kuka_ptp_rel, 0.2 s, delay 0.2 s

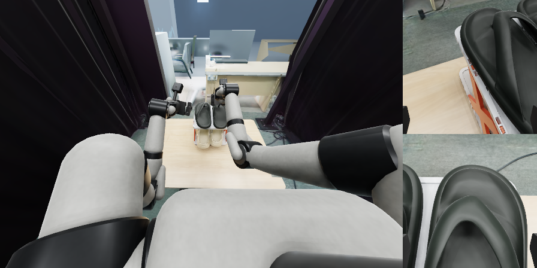R joints -22 -27 2 -86 -16 65 5, 721 -62 263, 76 0 -65, 1 -100 1, 88. L joints -4 12 2 -134 -2 71 -29, 615 160 294, 80 -32 -50, -37 -93 0, 88. Torso joints 538. Base. Camera 63 59 640, 70 1 -72, 1 -100 0

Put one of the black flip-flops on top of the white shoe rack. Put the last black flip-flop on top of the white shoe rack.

R: PTP_REL {A1 5.70, A2 3.35, A3 -4.88, A4 -9.96, A5 0.52, A6 0.69, A7 0.16}
R: GRIP(90.0)
L: GRIP(90.0)
